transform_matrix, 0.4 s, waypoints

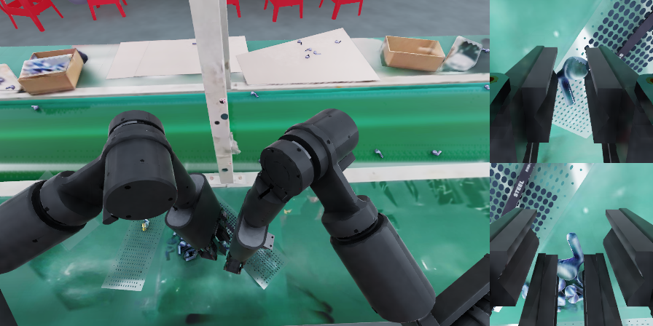R 462 -18 77, 4 19 -98, -97 22 0, 39. L 469 13 83, -5 -19 -98, 97 -22 0, 16. Base. Camera 308 -45 613, 58 1 -81, 1 -100 -1
right matrix: -0.220 -0.975 0.044 0.462 -0.956 0.224 0.190 -0.018 -0.195 0.000 -0.981 0.077; gripper: 0.039
left matrix: 0.217 0.975 -0.047 0.469 0.956 -0.222 -0.192 0.013 -0.198 -0.003 -0.980 0.083; gripper: 0.016
base: 0.000 0.000 0.000

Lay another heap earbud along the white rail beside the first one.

right matrix: -0.219 -0.975 0.045 0.462 -0.956 0.224 0.190 -0.018 -0.195 -0.001 -0.981 0.077; gripper: 0.000
left gripper: 0.012
